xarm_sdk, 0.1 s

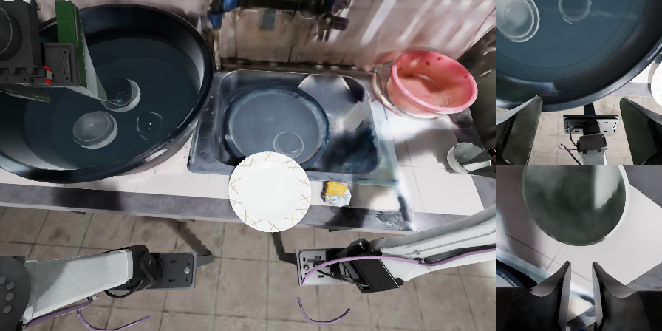R 228 -593 281, 27 -11 -96, -89 -42 -20, 23. L 277 273 505, 46 -1 -89, -1 -100 1, 87. Camera 42 4 752, 39 -2 -92, -2 -100 2
right.set_servo_cartesian([227.8, -593.1, 280.6, -168.3, -12.0, -67.4])
right.set_gripper_position(228)
left.set_servo_cartesian([276.6, 272.9, 505.4, 179.4, -27.3, -0.1])
left.set_gripper_position(850)

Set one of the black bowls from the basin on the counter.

right.set_servo_cartesian([236.9, -554.8, 284.4, -171.4, -14.8, -61.5])
right.set_gripper_position(183)
left.set_servo_cartesian([276.5, 272.9, 505.4, 179.4, -27.3, -0.1])
